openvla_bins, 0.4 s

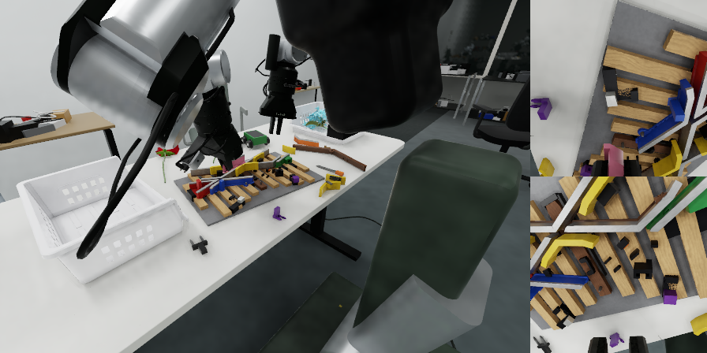R 33 -154 836, -14 93 34, 97 6 25, 17. L -102 -34 659, 15 75 64, -79 -30 54, 9. Camera 447, 0 -88 -48

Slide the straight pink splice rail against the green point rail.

125 127 121 122 155 139 45 134 121 139 127 131 128 0
